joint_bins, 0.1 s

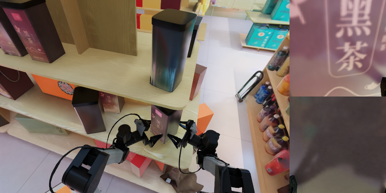R joints -10 78 22 54 -63 -1, 323 -135 104, 60 80 -1, 80 -60 -2, 98. L joints -24 93 34 57 40 -1, 333 -36 94, 44 -90 -3, -90 -44 5, 98. Camera -121 29 794, 70 -1 -71, -1 -100 0

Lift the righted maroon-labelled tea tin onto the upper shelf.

128 127 129 124 128 127 255 128 128 128 128 128 128 255
